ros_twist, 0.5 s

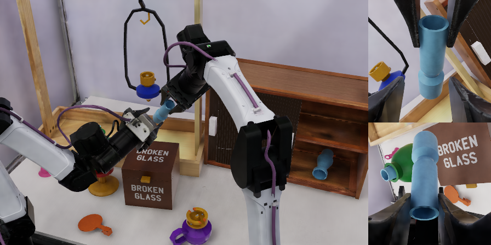R 328 21 318, 48 46 -75, -20 -78 -60, 27. L 304 61 286, 85 -43 31, -19 -79 -59, 45. Camera -545 -301 884, 79 26 -55, 31 -95 0

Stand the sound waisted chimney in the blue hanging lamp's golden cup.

right_twist: {linear: {x: 0.000, y: 0.000, z: 0.000}, angular: {x: 0.00, y: 0.00, z: 0.00}}
right_gripper: {position: 0.014}
left_twist: {linear: {x: 0.037, y: -0.019, z: 0.011}, angular: {x: 0.03, y: 0.03, z: 0.01}}
left_gripper: {position: 0.045}
